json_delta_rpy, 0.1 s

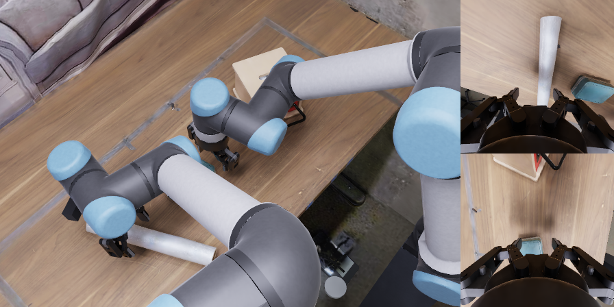R 528 -34 84, 8 -10 -99, -100 -3 -8, 70. L 510 232 101, -28 -13 -95, 42 -91 0, 78. Camera 51 446 1183, 35 -40 -85, -75 -66 0

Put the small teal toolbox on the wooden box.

{"right": {"position": {"x": 5.4, "y": 14.7, "z": -1.0}, "rotation": {"roll": 1.2, "pitch": 1.0, "yaw": 2.0}, "grip": 0.98}, "left": {"position": {"x": -0.4, "y": -0.2, "z": -0.3}}}
